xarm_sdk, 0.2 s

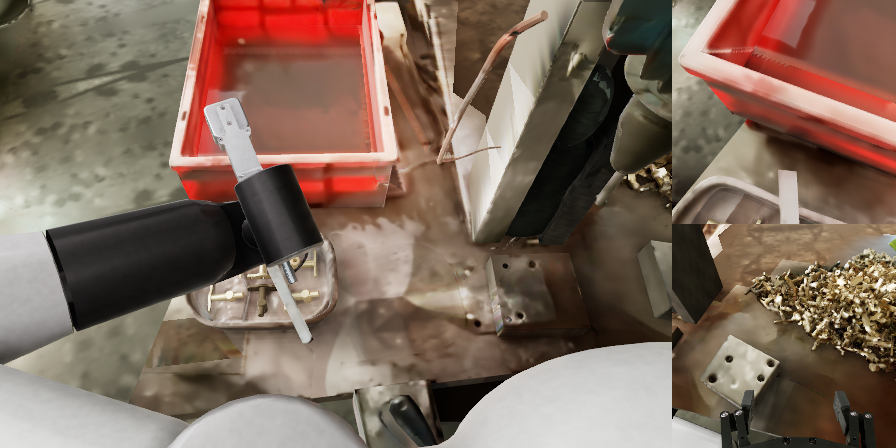R 247 -450 225, 76 27 -59, 33 -94 -1, 69. L 371 290 61, 40 18 -90, 42 -91 1, 30. Camera 2 201 705, 53 -2 -85, -2 -100 1
right.set_servo_cartesian([247.4, -450.4, 224.8, -178.7, -53.8, 18.0])
right.set_gripper_position(850)
left.set_servo_cartesian([371.4, 290.0, 61.2, 179.6, -26.3, 25.0])
left.set_gripper_position(373)

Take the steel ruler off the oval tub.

left.set_servo_cartesian([370.5, 290.9, 56.1, 179.8, -26.3, 25.0])
